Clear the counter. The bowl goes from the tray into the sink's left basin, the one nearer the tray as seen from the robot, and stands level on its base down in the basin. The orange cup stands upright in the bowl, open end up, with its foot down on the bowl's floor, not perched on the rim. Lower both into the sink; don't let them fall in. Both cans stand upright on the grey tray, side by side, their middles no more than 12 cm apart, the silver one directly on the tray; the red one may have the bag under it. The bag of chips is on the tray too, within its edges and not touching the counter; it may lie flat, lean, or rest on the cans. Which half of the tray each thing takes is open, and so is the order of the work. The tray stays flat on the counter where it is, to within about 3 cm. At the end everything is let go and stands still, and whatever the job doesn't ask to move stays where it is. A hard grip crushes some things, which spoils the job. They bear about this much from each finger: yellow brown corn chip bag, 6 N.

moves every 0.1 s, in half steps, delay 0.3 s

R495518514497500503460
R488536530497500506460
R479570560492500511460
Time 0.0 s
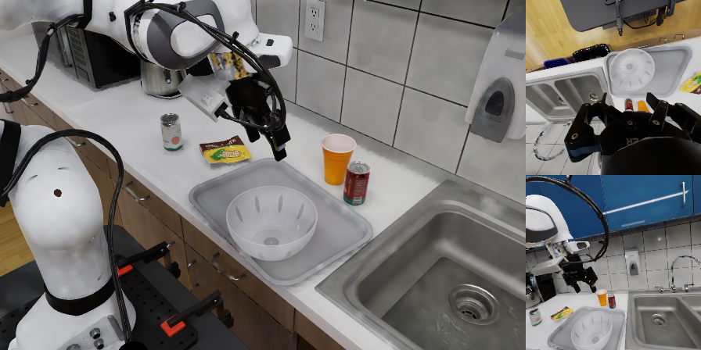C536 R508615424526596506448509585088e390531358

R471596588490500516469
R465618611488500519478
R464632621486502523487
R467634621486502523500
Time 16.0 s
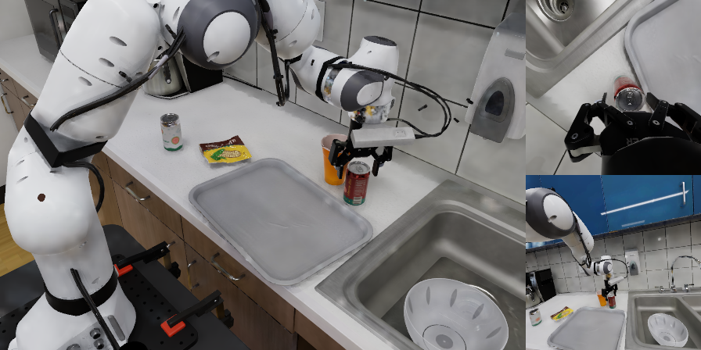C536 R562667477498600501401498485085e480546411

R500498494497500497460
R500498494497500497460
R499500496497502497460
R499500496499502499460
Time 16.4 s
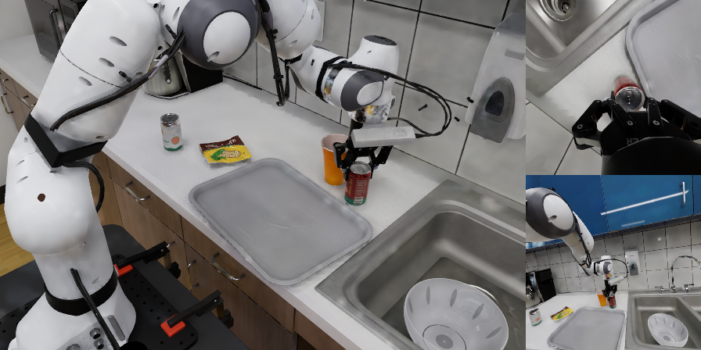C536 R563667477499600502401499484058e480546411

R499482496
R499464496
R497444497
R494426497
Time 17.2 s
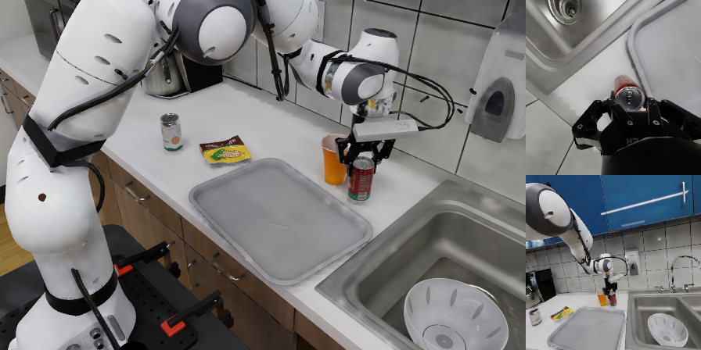C536 R565661477502600501401502484058e478544411

R484484499499502507490
R484488502499502507490
R489488503
R493488507
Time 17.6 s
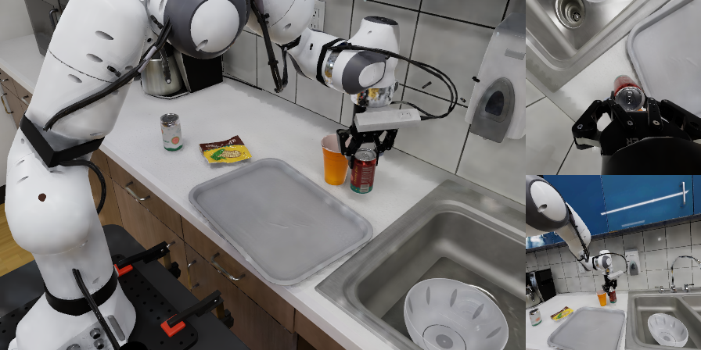C536 R564657476502600500401502484058e476542410

R497490506
R500496503
hold
hold
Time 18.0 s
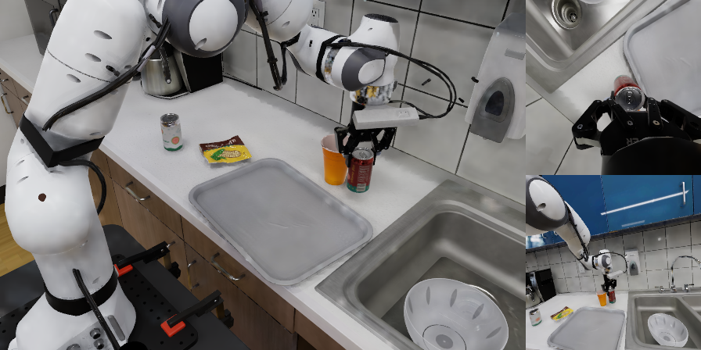C536 R563655476500600500401500485058e475542410

hold
hold
hold
hold
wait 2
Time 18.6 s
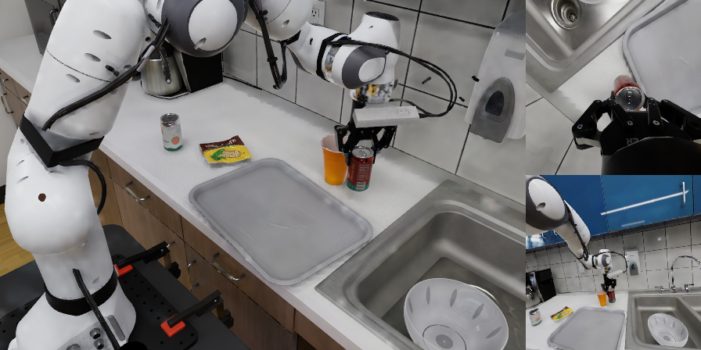C536 R563655476499600500401499485058e475542410

hold
R486504492500508500490
R471502481500516500490
R441502460501532499490
R414498442500546497490
R391492423500558494490
R375486410500564494490
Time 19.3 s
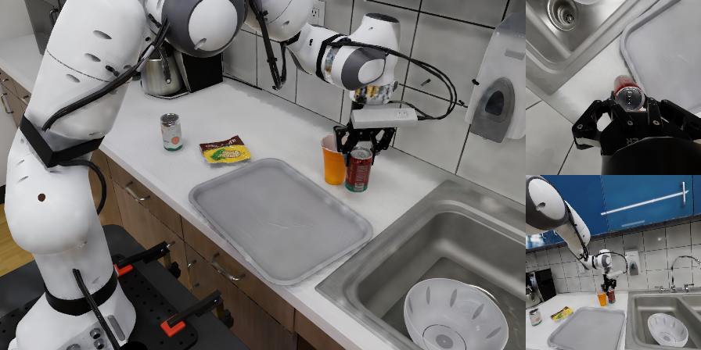C536 R560657475498600500400498492058e474540409

R372484405498564493490
R374484406498562493490
R391500417500552492490
R405516431501544490490
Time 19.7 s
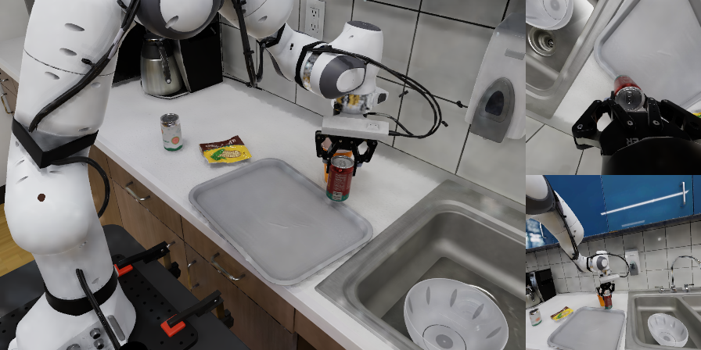C536 R546657466496600500403497522058e465533405

R435532452503530491490
R458544468501518493490
R478540482503510494490
R491534492503506494490
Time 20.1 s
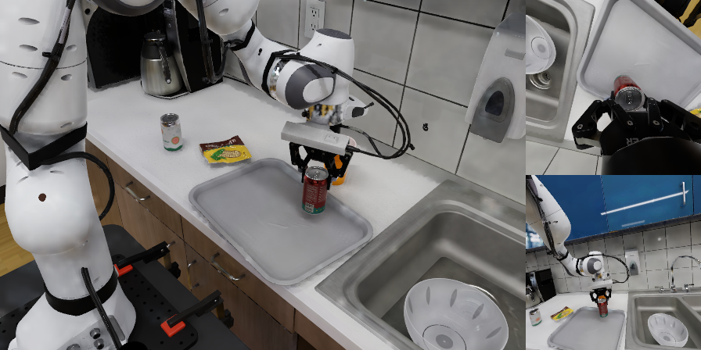C536 R533660457498600499411498545058e456527401

R499522496503504494490
R501512499503502494490
R501506499
hold
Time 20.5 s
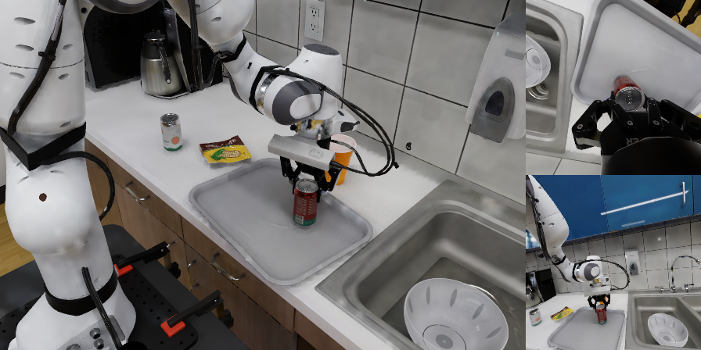C536 R530665454498600500412498548058e456527401

R500502500500500494530
R500502500501500496530
R499502499501500496530
R497502497500500497523
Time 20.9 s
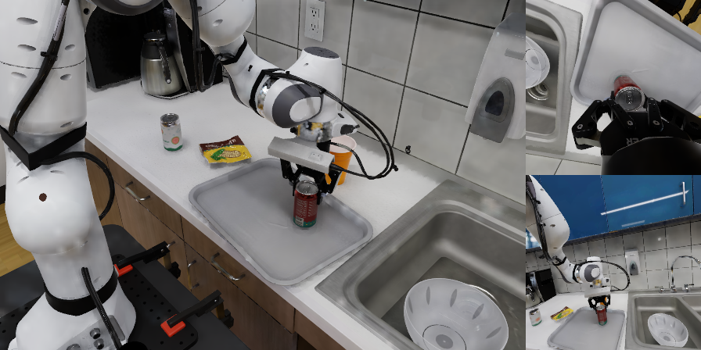C536 R530666455498600500413498549058e456527401

R494502494499500499515
R496500496499500499506
R499498496
R499496496
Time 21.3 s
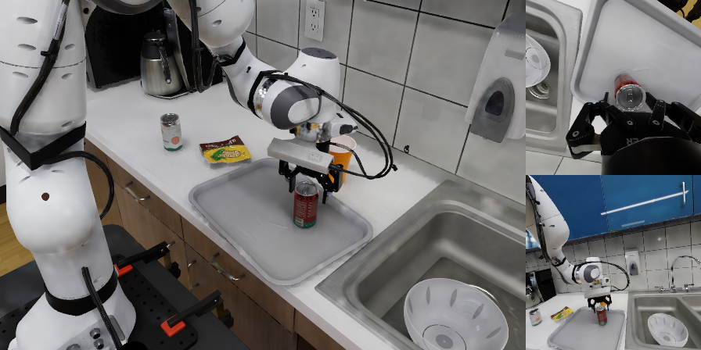C536 R530666455500600501413500549088e456527401

R501496496
R500498497
hold
hold
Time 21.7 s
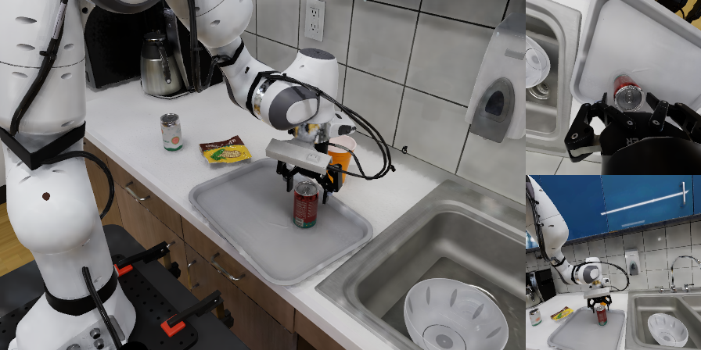C536 R530666455500600501413500549088e455527401

hold
hold
hold
hold
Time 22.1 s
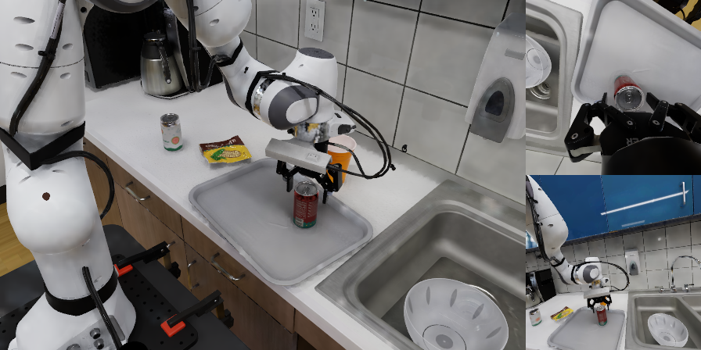C536 R530666454501600500413500549088e454526401

hold
R500476500
R500450500
R494414506
R486388509
R457398536
R428422561501498504500
R391456593502496507500
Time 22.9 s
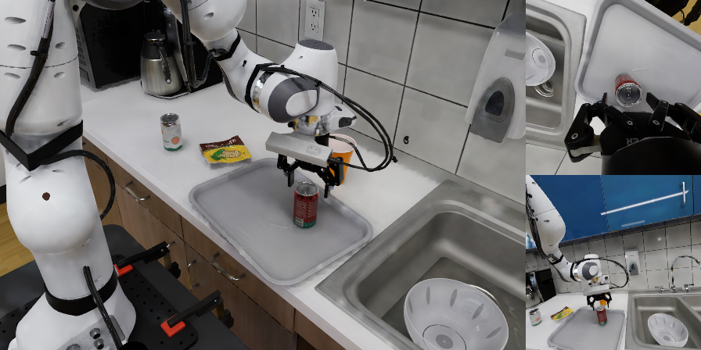C536 R531658454502600500413502548088e450524399

R366484610502496507500
R354498617500496506500
R351502617500496506500
R355500616500496506500
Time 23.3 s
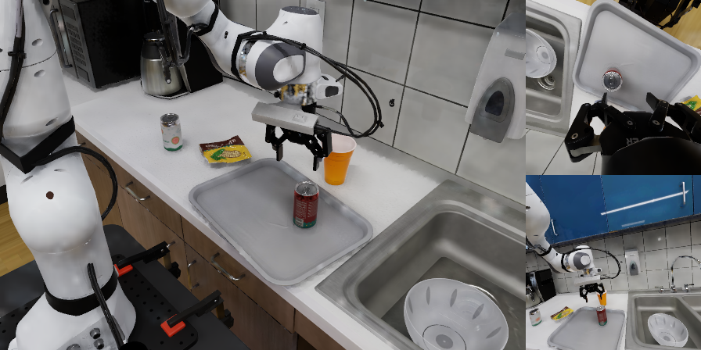C536 R519648466503600500412502547088e442522398

R359498614500496506500
R362496614500496506500
R366496619499496504500
R368498626499496504500
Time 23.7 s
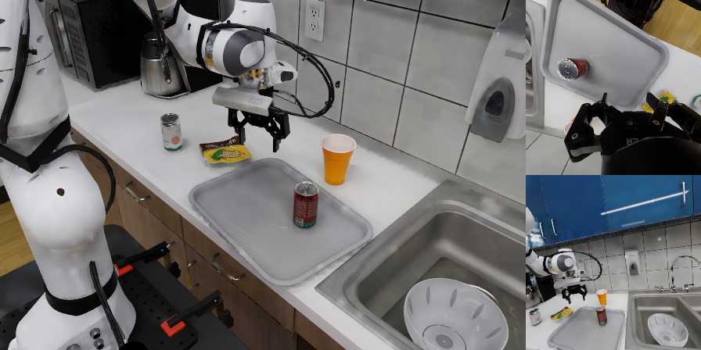C536 R499648483502600500410502544088e438521400

R370502630497496506500
R371506631496496507500
R372508633496496507500
R372510635496496507500
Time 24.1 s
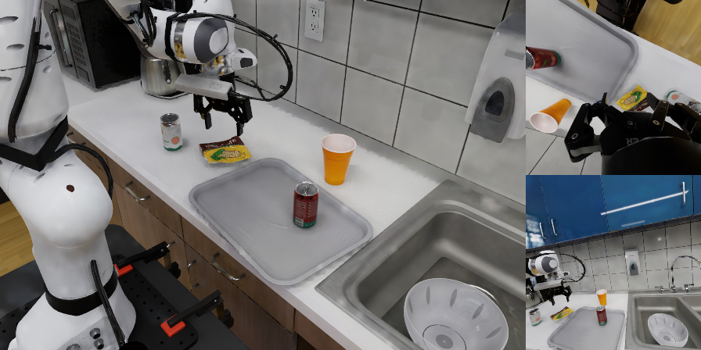C536 R474647502503600502409502541088e435522405

R371510637494496506500
R377514634494496506500
R381518630494496506500
R410540605493496507500
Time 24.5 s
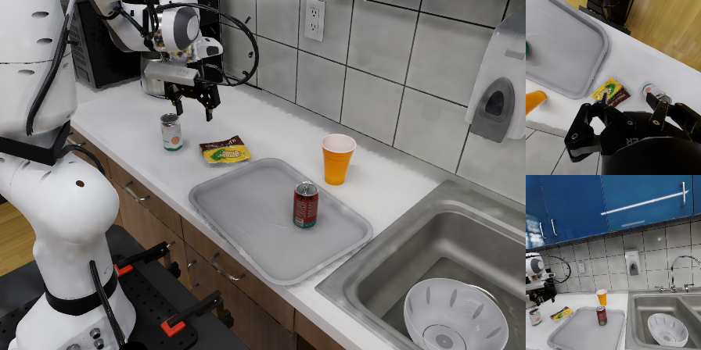C536 R454647520503600503408502539088e437526413

R437562583493498507500
R469566556493500507500
R489560537494502506500
R500540525
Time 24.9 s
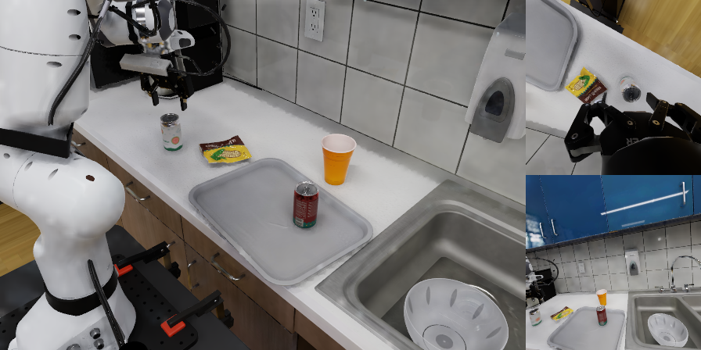C536 R437650534502600503407501536088e439531424

R503520523
R502508521
R499502518
R499504518
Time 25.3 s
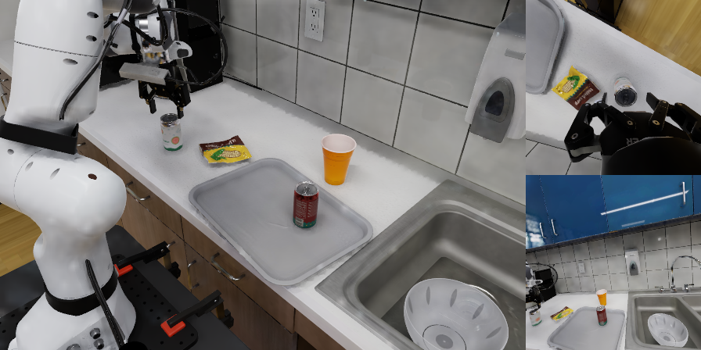C536 R436657536501600500407501536088e441536430

R499504516
R499506513
R499506510
R499504504
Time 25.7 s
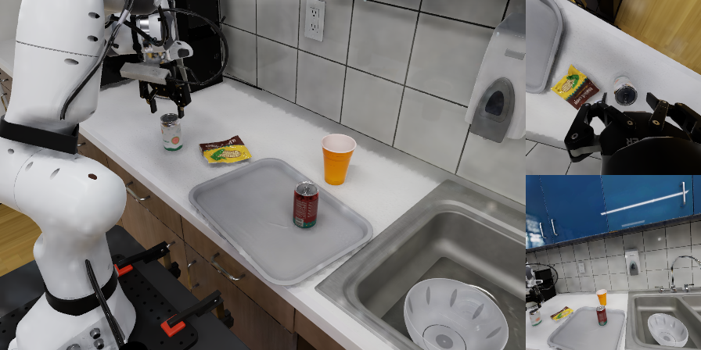C536 R436656537501600501407500537088e441536431

hold
hold
R501498496
R501498496
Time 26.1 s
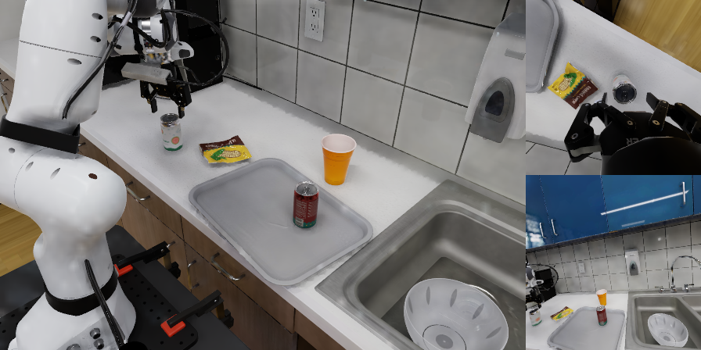C536 R435657539500600501407499537088e442537432

R500498494
R501498496
R500498497
hold
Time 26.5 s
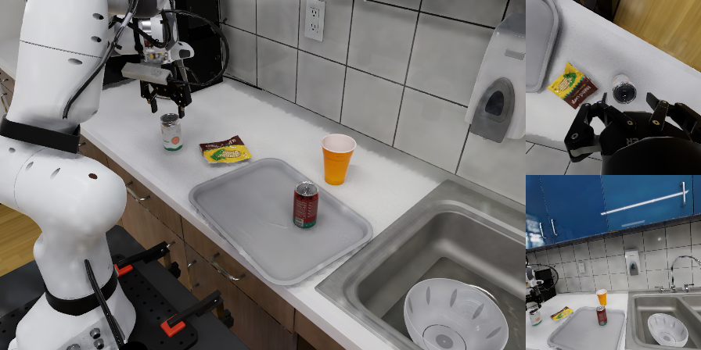C536 R435657539500600501407500537088e442538433

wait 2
R503520497
R506544497
R506556497
R504562499
R500548503503498500460
R497530506504500499460
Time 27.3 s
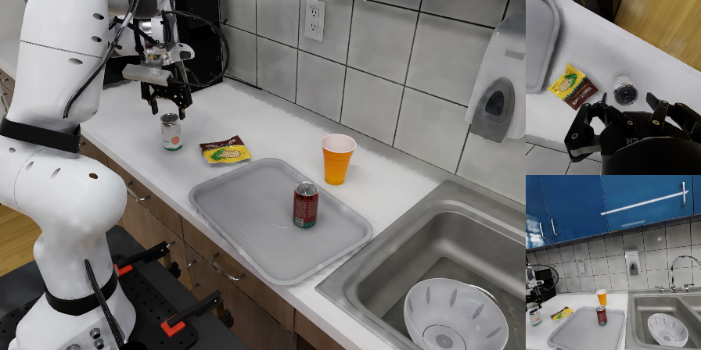C536 R436660538500600499407501537088e442538434

R497516509506500500460
R497508509506500500460
R497506509506500500460
R499506507506500500460
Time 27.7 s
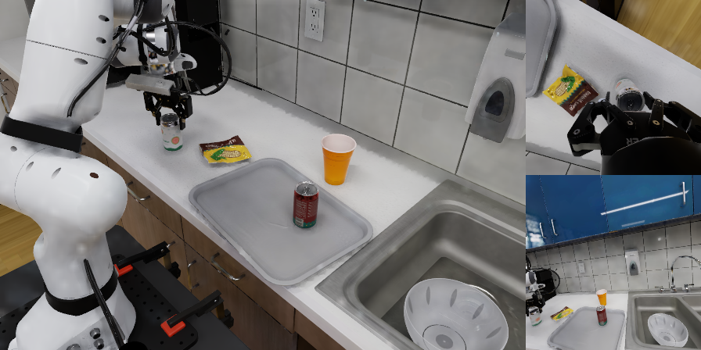C536 R437665537500600498407501536072e443540436

R500506508506500500460
R500506506506502500460
R500484503
R499464499
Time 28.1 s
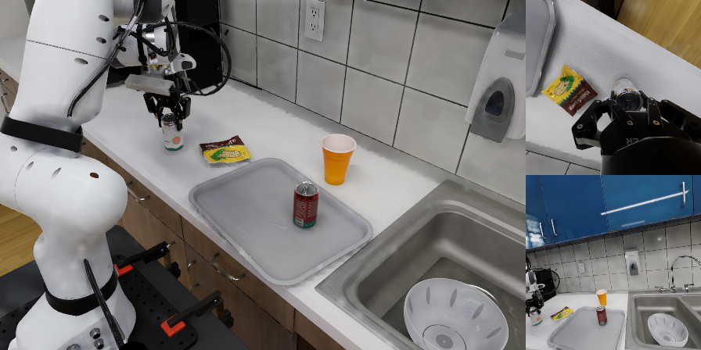C536 R436665538500600499407501536058e443541436

R499440496
R499416496
R498414493
R497420489
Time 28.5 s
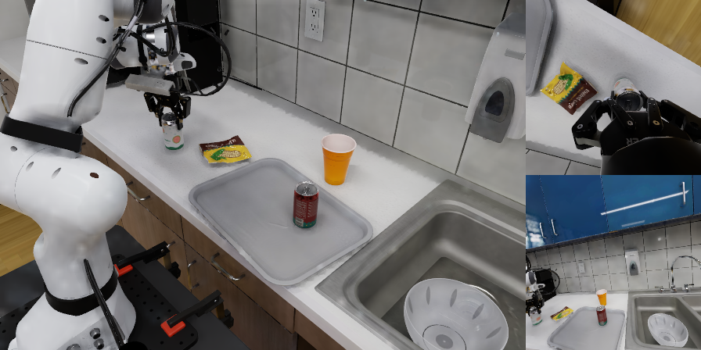C536 R437665539501600500407500536058e443540435

R497442486
R497462486494498503490
R497474486493498504490
R497480486494498506490
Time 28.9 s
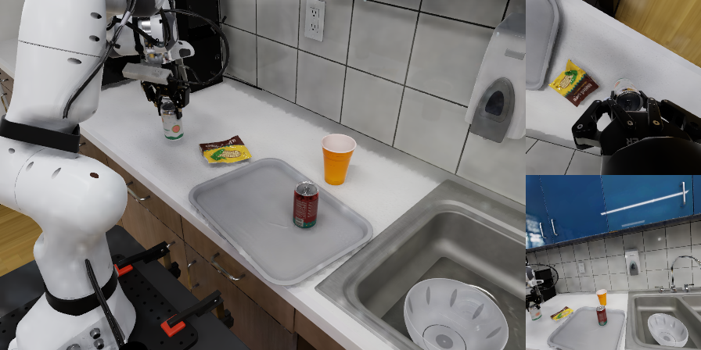C536 R437656540502600503407501537058e441537432

R497480489494498506490
R497480489494498506490
R498480490496496504490
R500482494
